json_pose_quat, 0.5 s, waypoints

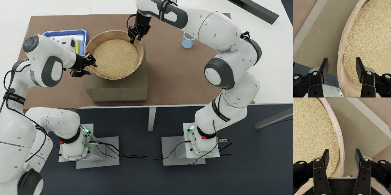R 424 4 282, -26 33 -91, 56 -71 -42, 51. L 246 227 285, 26 -34 -91, 56 -71 42, 51. Camera -266 -30 1092, 39 -2 -92, -3 -100 1
{"right": {"position": [0.424, 0.004, 0.282], "rotation": [0.204, -0.923, -0.319, 0.073], "gripper": 0.051}, "left": {"position": [0.246, 0.227, 0.285], "rotation": [0.206, 0.922, 0.319, 0.070], "gripper": 0.051}}

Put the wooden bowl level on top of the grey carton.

{"right": {"position": [0.447, -0.027, 0.367], "rotation": [0.204, -0.921, -0.323, 0.074], "gripper": 0.050}, "left": {"position": [0.221, 0.257, 0.370], "rotation": [0.204, 0.922, 0.322, 0.072], "gripper": 0.050}}
